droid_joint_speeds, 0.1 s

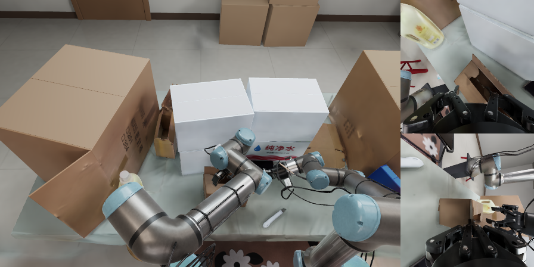R joints 83 -83 129 -108 -30 -31, 392 14 158, -12 89 -44, -6 43 90, 2. L joints 46 -95 114 -94 -84 88, 375 170 194, -10 25 -96, 71 -66 -25, 70. Camera -155 259 1239, 61 0 -80, 1 -100 0

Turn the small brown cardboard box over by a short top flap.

[0.00, 0.00, 0.00, 0.00, 0.00, 0.00, 1.00, -0.12, 0.08, -0.01, 0.14, 0.42, 1.17, 0.20]
